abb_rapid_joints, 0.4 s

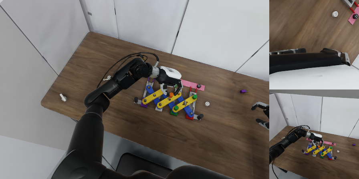R joints -3 -57 1 -11 -33 -14 18, 418 -348 137, 16 31 -94, 79 53 31, 38, tips -47 129 170, -44 183 167, -39 122 101, -55 121 97, -76 122 92. L joints -44 27 -31 7 17 -3 -56, 411 26 114, -52 -28 -81, 46 -89 1, 18, tips 28 137 174, 26 173 173, 27 120 107, 46 120 106, 67 124 106. Camera 56 99 807, 42 13 -90, 31 -95 0
T_ROB_R: MoveAbsJ [-2.6,-57.1,1.2,-11.1,-33.5,-14.0,18.4], vmax, fine, tool0;
T_ROB_R: g_MoveTo 38.0;
T_ROB_R: Set_thumb [-47.4,129.5,169.6];
T_ROB_R: Set_index [-43.8,182.9,167.0];
T_ROB_R: Set_middle [-39.2,121.9,100.5];
T_ROB_R: Set_ring [-55.3,121.4,96.5];
T_ROB_R: Set_little [-76.0,121.6,91.6];
T_ROB_L: MoveAbsJ [-43.9,27.0,-30.7,7.4,16.8,-3.3,-55.6], vmax, fine, tool0;
T_ROB_L: g_MoveTo 18.4;
T_ROB_L: Set_thumb [27.9,137.5,173.8];
T_ROB_L: Set_index [26.1,172.6,172.8];
T_ROB_L: Set_middle [27.4,120.3,106.9];
T_ROB_L: Set_ring [46.2,119.6,106.3];
T_ROB_L: Set_little [66.5,124.0,105.7];

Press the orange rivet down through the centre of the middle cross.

T_ROB_R: g_MoveTo 44.9;
T_ROB_R: Set_thumb [-47.2,130.0,169.4];
T_ROB_R: Set_index [-43.7,182.5,166.9];
T_ROB_L: MoveAbsJ [-44.7,27.2,-34.4,10.5,14.8,-3.9,-51.9], vmax, fine, tool0;
T_ROB_L: g_MoveTo 0.0;
T_ROB_L: Set_thumb [27.9,137.3,173.8];
T_ROB_L: Set_index [26.0,172.2,172.7];
